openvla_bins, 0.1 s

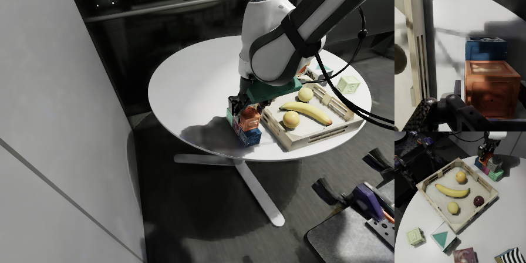R 167 -45 667, 7 69 72, -95 27 -17, 70. Camera 547, -7 -69 -72

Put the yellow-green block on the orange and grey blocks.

129 123 122 128 128 128 248
